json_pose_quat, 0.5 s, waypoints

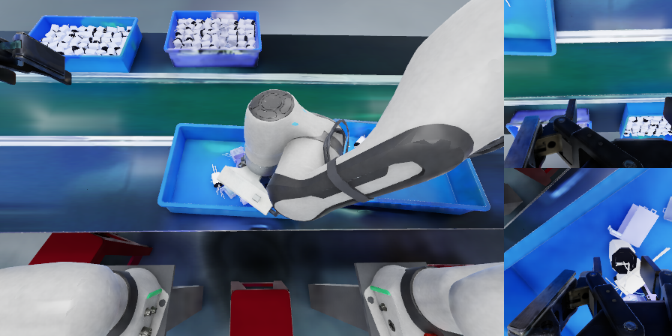R 277 12 60, 0 0 -100, 60 80 0, 44. L 344 399 387, 44 2 -90, -1 100 2, 88. Camera 35 52 655, 46 -2 -89, -1 -100 2
{"right": {"position": [0.277, 0.012, 0.060], "rotation": [0.001, 0.314, 0.949, -0.001], "gripper": 0.044}, "left": {"position": [0.344, 0.399, 0.387], "rotation": [0.225, -0.003, 0.974, 0.009], "gripper": 0.088}}

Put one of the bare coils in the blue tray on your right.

{"right": {"position": [0.283, 0.023, 0.025], "rotation": [0.000, 0.320, 0.947, 0.003]}}
